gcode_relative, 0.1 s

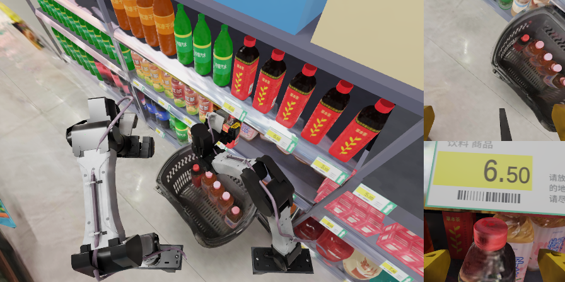R 463 -33 720, 80 -60 -2, -59 -80 6, 71. L 269 280 806, 44 1 -90, 2 -100 -1, 94. Camera -95 28 1405, 55 0 -83, 2 -100 1

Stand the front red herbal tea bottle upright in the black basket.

T1 G91 G1 X6.8 Y-4.5 Z0.9 A0.2 B-0.3 C0.1 S70.0
